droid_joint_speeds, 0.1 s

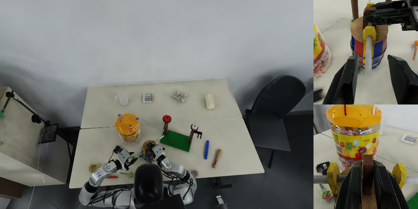R joints -32 -22 15 -53 59 60 -33, 282 9 178, 80 58 -15, 58 -81 0, 10. L joints -17 72 39 -48 -102 70 -7, 215 93 193, 53 -72 -45, -81 -59 0, 33. Camera -106 -13 1159, 57 -3 -82, -5 -100 0

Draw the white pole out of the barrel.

[0.00, 0.00, 0.00, 0.00, 0.00, 0.00, 0.00, 1.00, 0.02, 0.02, -0.01, 0.01, 0.02, -0.02, -0.02, 0.59]
